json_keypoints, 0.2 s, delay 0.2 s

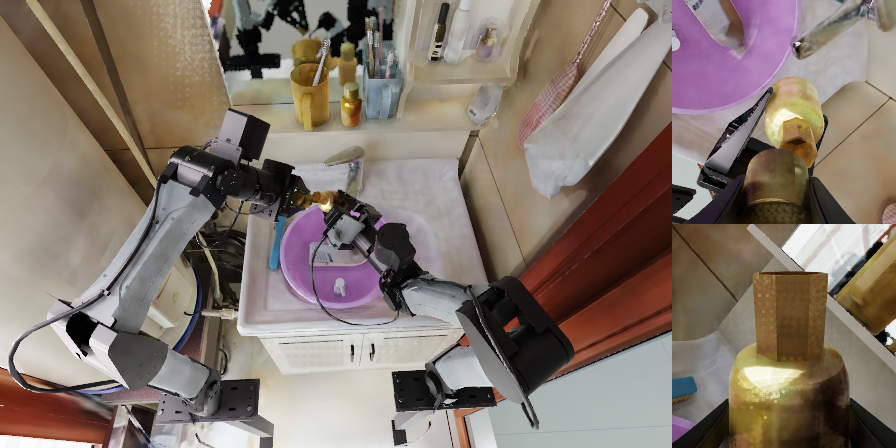R 340 -39 230, 83 56 4, 40 -64 66, 52. L 303 27 303, 33 -55 -77, 75 -35 57, 30. Camera -134 -32 870, 55 -1 -83, -5 -100 -2
{"right": {"points": [241.0, -106.3, 225.1, 325.8, -16.0, 206.3, 354.6, -61.7, 253.6]}, "left": {"points": [263.1, 92.7, 395.3, 321.6, 18.4, 317.3, 284.3, 35.6, 289.0]}}

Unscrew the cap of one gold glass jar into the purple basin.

{"right": {"points": [267.7, -59.8, 266.3, 367.5, 8.6, 269.2, 378.7, -15.3, 285.1]}, "left": {"points": [243.7, 135.3, 394.3, 290.8, 81.3, 297.6, 276.5, 90.8, 287.3]}}
